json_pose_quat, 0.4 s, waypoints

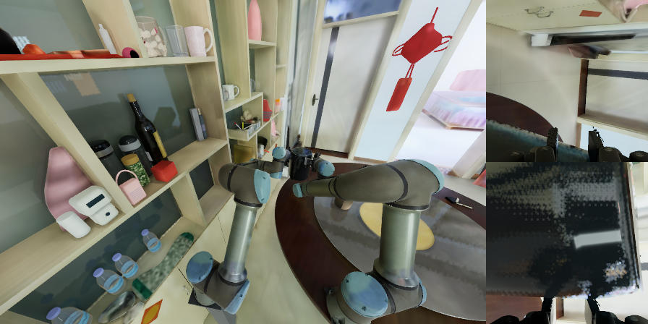R 738 -283 288, 92 -4 -40, 39 -16 91, 31. L 790 -117 288, 78 -31 -54, 52 -14 84, 30. Camera -247 21 915, 82 18 -54, 16 -98 -8
{"right": {"position": [0.738, -0.283, 0.288], "rotation": [0.368, 0.645, 0.533, 0.406], "gripper": 0.031}, "left": {"position": [0.790, -0.117, 0.288], "rotation": [0.405, 0.708, 0.517, 0.257], "gripper": 0.030}}

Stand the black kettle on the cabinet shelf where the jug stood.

{"right": {"position": [0.732, -0.256, 0.307], "rotation": [0.358, 0.632, 0.546, 0.418], "gripper": 0.030}, "left": {"position": [0.774, -0.105, 0.309], "rotation": [0.407, 0.700, 0.526, 0.259]}}
